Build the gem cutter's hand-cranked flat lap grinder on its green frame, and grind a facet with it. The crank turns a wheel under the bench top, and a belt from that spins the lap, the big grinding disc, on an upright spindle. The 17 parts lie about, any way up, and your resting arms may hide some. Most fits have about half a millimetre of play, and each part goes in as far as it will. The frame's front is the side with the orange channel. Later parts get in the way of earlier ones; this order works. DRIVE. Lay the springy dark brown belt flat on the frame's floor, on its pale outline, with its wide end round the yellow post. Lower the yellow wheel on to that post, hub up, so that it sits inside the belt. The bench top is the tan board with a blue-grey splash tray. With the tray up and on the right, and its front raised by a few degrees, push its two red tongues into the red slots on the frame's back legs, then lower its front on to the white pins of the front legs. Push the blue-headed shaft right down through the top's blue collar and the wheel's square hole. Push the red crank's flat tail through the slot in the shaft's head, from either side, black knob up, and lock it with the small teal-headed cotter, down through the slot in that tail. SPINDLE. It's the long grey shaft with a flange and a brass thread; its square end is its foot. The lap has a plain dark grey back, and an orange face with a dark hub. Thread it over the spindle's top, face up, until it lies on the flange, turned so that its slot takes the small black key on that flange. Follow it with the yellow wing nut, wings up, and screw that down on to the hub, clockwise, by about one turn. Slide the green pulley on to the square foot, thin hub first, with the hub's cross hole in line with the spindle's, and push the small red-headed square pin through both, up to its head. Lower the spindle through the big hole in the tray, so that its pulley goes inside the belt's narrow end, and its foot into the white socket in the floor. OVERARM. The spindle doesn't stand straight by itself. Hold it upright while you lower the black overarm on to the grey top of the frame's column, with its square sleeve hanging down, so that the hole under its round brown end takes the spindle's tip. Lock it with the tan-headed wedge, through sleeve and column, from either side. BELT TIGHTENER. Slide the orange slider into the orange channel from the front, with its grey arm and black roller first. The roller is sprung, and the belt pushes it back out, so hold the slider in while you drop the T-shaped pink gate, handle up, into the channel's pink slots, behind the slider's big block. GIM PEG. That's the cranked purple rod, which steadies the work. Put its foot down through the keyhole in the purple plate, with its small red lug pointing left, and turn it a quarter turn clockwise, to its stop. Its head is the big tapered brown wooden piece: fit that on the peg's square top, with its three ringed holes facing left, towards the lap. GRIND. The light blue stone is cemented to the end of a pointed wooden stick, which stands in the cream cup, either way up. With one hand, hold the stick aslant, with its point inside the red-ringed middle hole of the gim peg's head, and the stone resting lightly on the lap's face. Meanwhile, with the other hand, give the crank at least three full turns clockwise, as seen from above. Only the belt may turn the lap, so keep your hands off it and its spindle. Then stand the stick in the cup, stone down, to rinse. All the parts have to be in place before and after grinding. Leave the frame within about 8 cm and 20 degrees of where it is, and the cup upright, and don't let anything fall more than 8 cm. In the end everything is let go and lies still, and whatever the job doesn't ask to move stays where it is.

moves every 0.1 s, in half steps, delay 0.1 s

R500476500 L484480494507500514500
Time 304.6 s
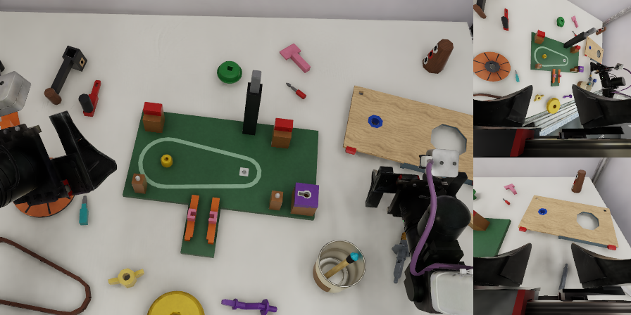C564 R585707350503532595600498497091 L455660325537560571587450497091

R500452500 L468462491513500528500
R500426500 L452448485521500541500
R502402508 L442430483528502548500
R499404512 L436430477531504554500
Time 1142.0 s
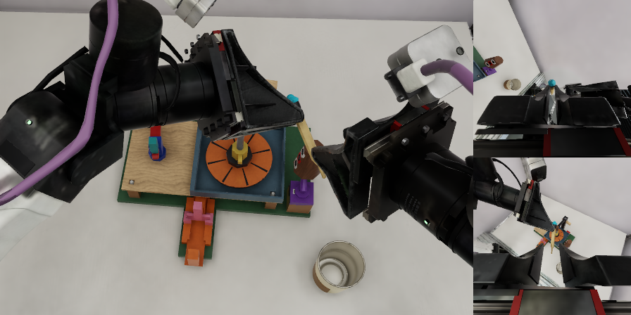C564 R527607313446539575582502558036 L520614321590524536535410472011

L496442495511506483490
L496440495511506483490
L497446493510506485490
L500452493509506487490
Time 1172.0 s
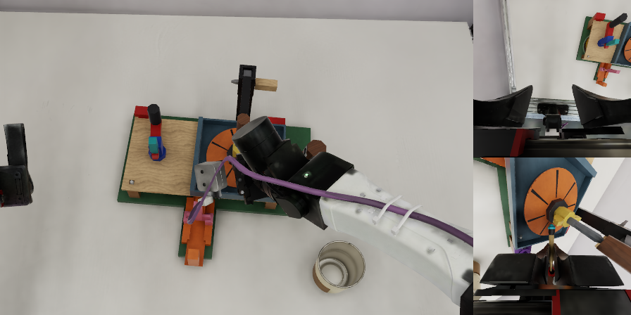C564 R525694350489582556476444579009 L425661318493581558599501510091

R504496493
R504496493
R504496493
R504496493
R507500490497496498492
R506504487496490492492
R508504484495484489492
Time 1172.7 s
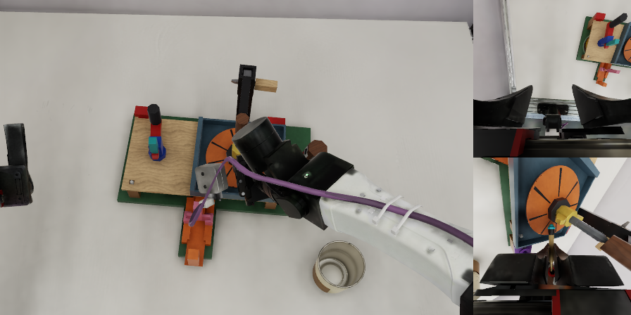C564 R525694350490583555473444579009 L425661318493581558599501510091

R509502482494482487492
R513502480494482487492
R514502478492486487492
R514500483494490491492
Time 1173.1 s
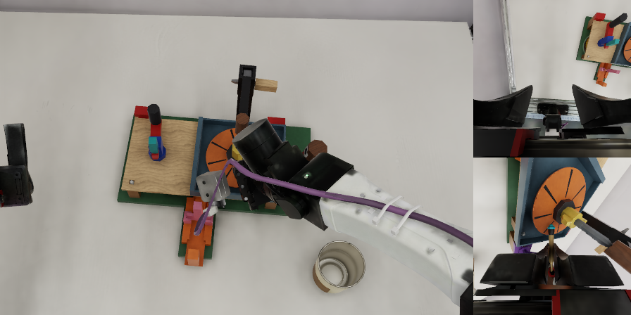C564 R525695349490584554465447577009 L425661318493581558599501510091

R513500484494494494492
R511498483493496496492
R511498483495496497492
R510498485495496497492
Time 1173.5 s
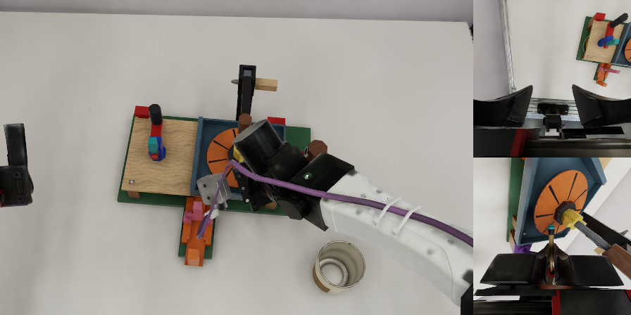C564 R525695349490584553463447577009 L425661318493581558599501510091

R510498485495496497492
R512500486495498497492
R511500491
R512500493
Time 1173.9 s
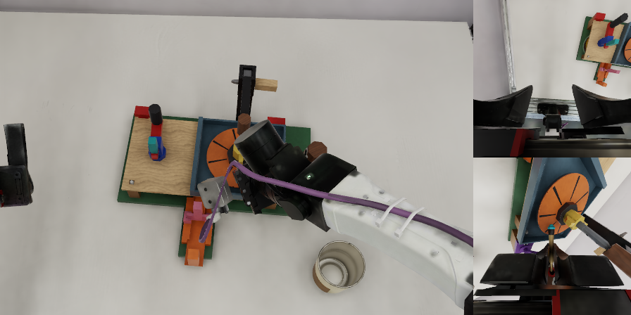C564 R525695348489585551460449576009 L425661318493581558599501510091

R512500493
R512500493
R512500493 L517456497504508501500
R512500493 L532412495509516504500
R512500493 L554380483516528506500
R512500493 L569382469516536508500
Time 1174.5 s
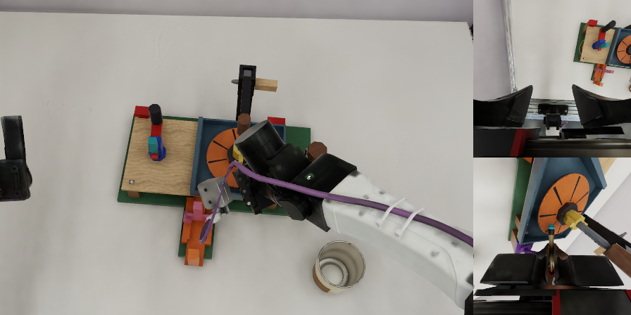C564 R525695348489585551460449576009 L429648320496575566600501504091

R512500493 L569412450512540511500
R512500493 L563430441511540512500
R512500493 L554438437516540513500
R512500493 L549436434520540513500
